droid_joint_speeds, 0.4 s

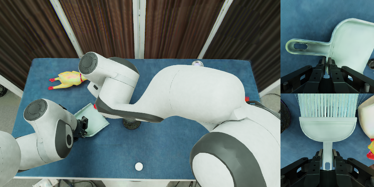R joints -2 44 41 -101 -58 126 -112, 580 73 69, 21 -20 -96, 70 72 0, 19. L joints 14 5 -17 -160 -20 164 -85, 365 232 37, -2 -12 -99, 84 -54 5, 6. Camera 221 -31 873, 38 3 -93, 4 -100 -1

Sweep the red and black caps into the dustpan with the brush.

[0.10, -0.03, 0.03, -0.05, 0.02, -0.03, 0.12, 1.00, 0.00, 0.00, 0.00, 0.00, 0.00, 0.00, 0.00, 1.00]
